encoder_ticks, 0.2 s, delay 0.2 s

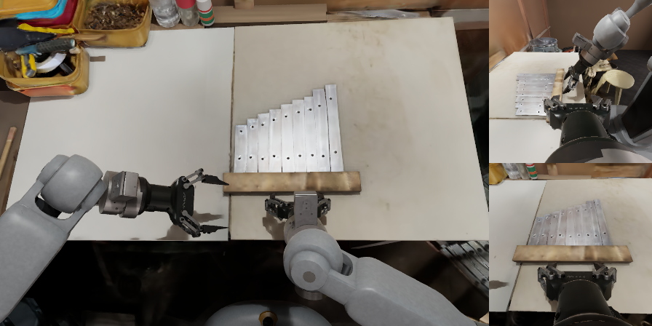R joints -37 61 -37 104 92 -25 74, 475 -66 21, 55 0 -84, 1 -100 1, 98. L joints 37 -33 16 -93 -30 11 61, 424 86 142, 1 -82 -57, -100 -1 0, 89. Camera 303 5 862, 28 6 -96, 2 -100 -6
1631,2746,1630,3231,3099,1765,2894,98,2466,1668,2235,988,1709,2172,2746,89

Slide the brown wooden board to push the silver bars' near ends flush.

1756,2743,1648,3270,3377,1725,3039,100,2466,1668,2235,988,1709,2172,2746,89
